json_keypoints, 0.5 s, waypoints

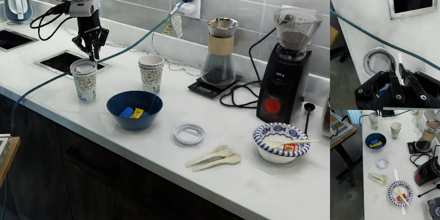R 362 396 150, 4 4 -100, 77 63 6, 17. Camera 532 -823 672, 5 85 -52, 100 -6 0
{"arm": {"points": [357.0, 390.8, 270.0, 347.9, 384.7, 149.1, 376.2, 407.7, 151.3]}}

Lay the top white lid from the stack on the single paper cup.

{"arm": {"points": [354.9, 389.1, 354.7, 346.0, 382.4, 233.9, 373.8, 405.1, 236.0]}}
